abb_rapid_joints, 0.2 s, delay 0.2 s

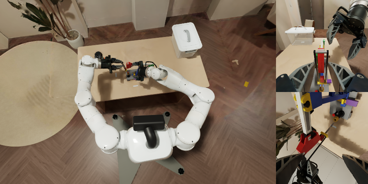R joints -20 -52 12 -96 -161 -21 -31, 515 63 239, 42 70 -58, -80 -1 -60, 84. L joints 14 -54 -3 -33 -70 -11 -83, 564 151 249, 9 -94 -33, -99 -10 1, 24. Camera -32 48 1280, 33 -1 -94, -5 -100 0
T_ROB_R: MoveAbsJ [-20.3,-52.0,12.2,-96.3,-160.7,-21.4,-30.5], vmax, fine, tool0;
T_ROB_R: g_MoveTo 83.8;
T_ROB_L: MoveAbsJ [14.1,-53.9,-2.9,-33.4,-69.8,-11.2,-82.9], vmax, fine, tool0;
T_ROB_L: g_MoveTo 23.8;

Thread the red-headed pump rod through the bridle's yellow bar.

T_ROB_R: MoveAbsJ [-20.1,-51.8,12.0,-96.5,-160.5,-21.3,-30.4], vmax, fine, tool0;
T_ROB_L: MoveAbsJ [14.3,-55.4,-2.7,-32.4,-69.3,-12.1,-82.5], vmax, fine, tool0;
T_ROB_L: g_MoveTo 0.0;
